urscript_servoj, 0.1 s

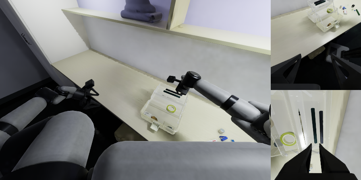R joints -23 42 -32 -112 -30 70 -61, 551 -239 173, 28 -3 -96, 78 -57 25, 22. L joints 16 75 16 -114 32 10 -67, 462 292 200, 22 -71 -67, -94 -33 4, 90. Torso joints 668. Base. Camera 62 58 682, 71 1 -71, 1 -100 0
servoj([-0.3972, 0.7341, -0.5646, -1.9590, -0.5216, 1.2302, -1.0701]) # right
rq_move(194) # right
servoj([0.2842, 1.3054, 0.2737, -1.9904, 0.5518, 0.1662, -1.1685]) # left
rq_move(1) # left
set_torso([0.668])
set_base([0.000, 0.000, 0.0000])

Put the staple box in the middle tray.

servoj([-0.3210, 0.8201, -0.5121, -2.0781, -0.4833, 1.2969, -1.0594]) # right
rq_move(180) # right
set_base([0.000, 0.000, -0.0004])
